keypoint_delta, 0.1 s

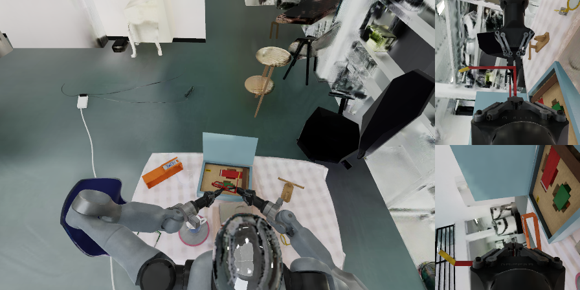R 106 1056 574, -76 13 64, -6 96 -26, 5. L 41 1044 555, 76 20 62, -5 97 -25, 0. Camera 1258, 1 78 63, 100 -1 0

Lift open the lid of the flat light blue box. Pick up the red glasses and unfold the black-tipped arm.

R500500500500505499500495501 L502496506500500500500500500
